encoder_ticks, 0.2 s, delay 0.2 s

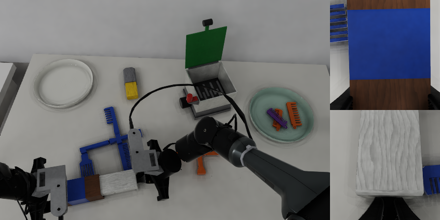R joints 35 129 -87 54 49 -108, 272 103 23, -14 59 -80, 96 27 3, 13. L joints 13 85 -31 -33 42 114, 214 301 33, 10 -28 -95, -96 -28 -1, 52. Camera 89 31 688, 50 4 -86, 7 -100 0
2449,3511,1060,2667,2611,822,13,2194,3016,1698,1676,2521,3350,52

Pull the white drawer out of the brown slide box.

2399,3491,1107,2667,2637,774,0,2194,3016,1698,1676,2520,3347,11
